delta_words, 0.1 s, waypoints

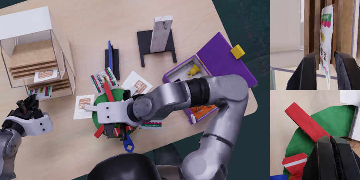R -67 819 86, -63 77 -8, -11 1 99, 0. L -272 859 146, 21 60 77, 15 76 -63, 14. Camera 968, 0 98 20, 100 0 0

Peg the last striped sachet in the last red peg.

R away 1 tipaway 0 L right 3 down 10 away 8 tipaway 0 close 1
